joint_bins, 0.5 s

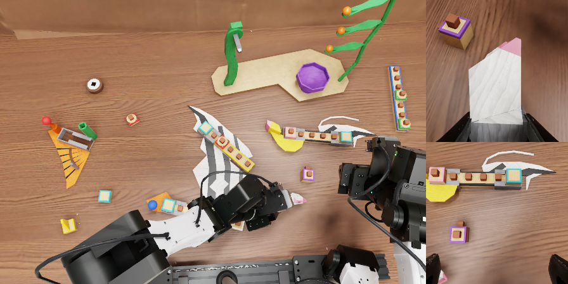R joints -13 45 45 -59 -5 -6, 209 -296 191, 55 -9 -83, -13 -99 2, 83. L joints -60 96 36 18 14 13, 164 -116 67, 14 -74 -66, -98 -19 1, 38. Camera 44 46 888, 34 -2 -94, -6 -100 0

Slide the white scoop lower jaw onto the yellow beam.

89 99 126 139 78 59 227 143 92 138 101 165 71 0
